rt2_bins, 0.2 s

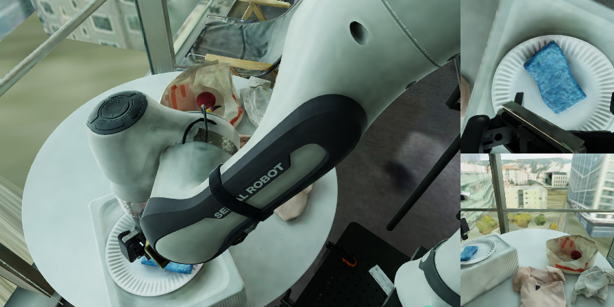R 432 320 272, 0 0 -100, 1 100 0, 87. Camera 162 425 862, 43 -45 -78, -72 -69 0

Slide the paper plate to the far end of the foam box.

0 121 130 120 128 128 128 0
